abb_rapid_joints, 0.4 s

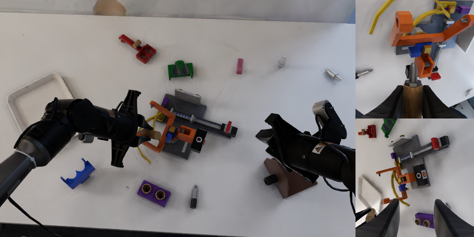R joints 2 60 -50 31 55 34, 247 -173 255, 48 46 -75, -45 -61 -66, 34. L joints -26 82 -58 -29 48 -83, 282 91 186, 23 -47 -85, 92 -17 35, 18. Camera -1 -14 873, 43 4 -90, 6 -100 -2
T_ROB_R: MoveAbsJ [1.5,59.9,-50.3,30.9,54.6,33.6], vmax, fine, tool0;
T_ROB_R: g_MoveTo 33.8;
T_ROB_L: MoveAbsJ [-26.0,82.4,-58.5,-29.4,48.3,-83.1], vmax, fine, tool0;
T_ROB_L: g_MoveTo 18.4;

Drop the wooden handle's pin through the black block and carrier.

T_ROB_R: MoveAbsJ [5.4,64.5,-52.1,43.6,54.7,44.5], vmax, fine, tool0;
T_ROB_R: g_MoveTo 32.8;
T_ROB_L: MoveAbsJ [-24.5,78.6,-55.6,-51.8,47.8,-70.7], vmax, fine, tool0;
T_ROB_L: g_MoveTo 0.0;
